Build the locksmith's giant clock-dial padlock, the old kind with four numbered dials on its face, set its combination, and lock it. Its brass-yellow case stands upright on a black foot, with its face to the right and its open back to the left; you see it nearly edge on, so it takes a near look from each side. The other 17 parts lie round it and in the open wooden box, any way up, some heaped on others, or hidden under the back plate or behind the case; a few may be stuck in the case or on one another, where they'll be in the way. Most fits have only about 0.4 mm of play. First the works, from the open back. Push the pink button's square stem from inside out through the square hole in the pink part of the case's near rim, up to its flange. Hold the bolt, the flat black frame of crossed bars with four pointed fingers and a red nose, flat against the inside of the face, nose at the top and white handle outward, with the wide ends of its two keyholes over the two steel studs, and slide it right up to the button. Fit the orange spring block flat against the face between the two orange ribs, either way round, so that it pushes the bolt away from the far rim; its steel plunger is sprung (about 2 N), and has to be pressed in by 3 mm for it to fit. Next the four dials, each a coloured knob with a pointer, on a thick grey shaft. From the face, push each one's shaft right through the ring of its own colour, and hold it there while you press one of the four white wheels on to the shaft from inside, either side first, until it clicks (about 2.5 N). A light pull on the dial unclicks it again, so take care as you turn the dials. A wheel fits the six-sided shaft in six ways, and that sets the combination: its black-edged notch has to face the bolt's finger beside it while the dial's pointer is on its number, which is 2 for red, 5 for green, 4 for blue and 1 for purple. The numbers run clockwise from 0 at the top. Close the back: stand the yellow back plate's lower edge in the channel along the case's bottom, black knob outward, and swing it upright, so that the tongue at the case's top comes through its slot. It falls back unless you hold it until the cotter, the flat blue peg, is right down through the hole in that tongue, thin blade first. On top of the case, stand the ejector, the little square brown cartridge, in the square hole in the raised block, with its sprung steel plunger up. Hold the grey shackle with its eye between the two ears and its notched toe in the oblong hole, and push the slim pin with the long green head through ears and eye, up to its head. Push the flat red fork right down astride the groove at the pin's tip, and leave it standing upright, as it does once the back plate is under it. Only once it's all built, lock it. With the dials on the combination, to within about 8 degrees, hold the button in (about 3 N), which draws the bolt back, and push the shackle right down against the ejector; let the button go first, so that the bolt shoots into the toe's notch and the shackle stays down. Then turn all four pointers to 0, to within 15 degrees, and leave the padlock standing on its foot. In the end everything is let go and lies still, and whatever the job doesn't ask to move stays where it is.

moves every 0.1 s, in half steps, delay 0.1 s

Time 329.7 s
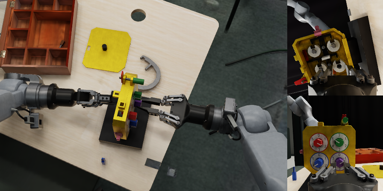C567 R498738341402500520520501598018e585693250 L489738343600498493504597525033e393669295

L510500498
L510500498
L510500498
L510500498
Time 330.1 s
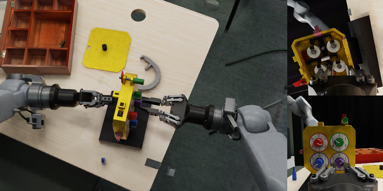C567 R498738341402500520520501598018e585693250 L491738342600498493503597525033e393670295

L510500498
L508500498e500510492
L508500498e500512490
L506498498
